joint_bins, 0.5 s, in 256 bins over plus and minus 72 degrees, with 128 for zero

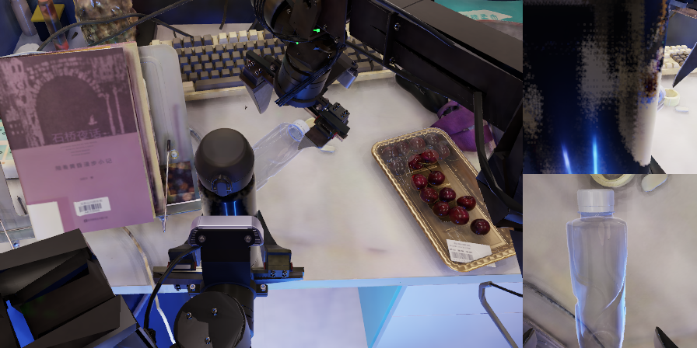R joints 26 128 124 -68 0 78, 450 -71 111, 22 14 -97, -75 -61 -26, 73. L joints -59 118 33 89 -54 6, 311 17 98, 99 -14 -1, -14 -99 -2, 65. Camera -31 30 612, 62 -9 -78, -15 -99 0

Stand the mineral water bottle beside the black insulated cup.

124 142 128 138 115 123 208 128 128 128 128 128 128 72
